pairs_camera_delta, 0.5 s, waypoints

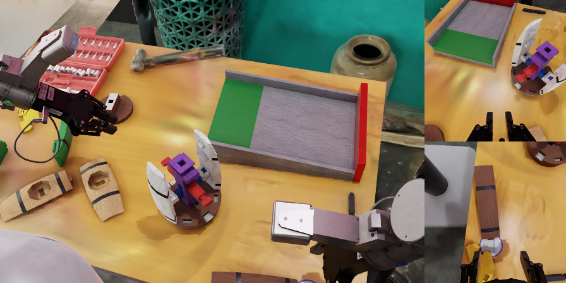R 160 198 653, -30 47 83, 19 -82 54, 60. L -186 -33 781, 79 33 52, 9 78 -62, 18. Camera 725, -8 -62 -78

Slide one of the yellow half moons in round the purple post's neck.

R: position x=+54 y=+31 z=-12 rotation rx=-6.7 ry=+2.8 rz=-18.1 grip=+1 | L: position x=+0 y=+0 z=+0 rotation rx=+0.0 ry=-0.1 rz=+0.0 grip=-1
